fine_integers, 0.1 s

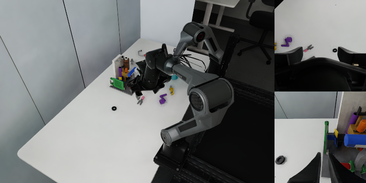R 378 23 80, 86 11 -51, 11 -99 -3, 14. L 185 189 237, 22 -13 -97, 53 85 0, 77. Camera -106 758 851, 37 -63 -69, -86 -51 0
37801,2276,8015,-26541,-1192,-15158,1351,18512,18876,23714,7993,27797,-1000,7682

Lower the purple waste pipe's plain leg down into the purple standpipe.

36122,4269,8353,-25856,-2497,-13728,1257,18510,18872,23717,7993,27786,-1015,7681
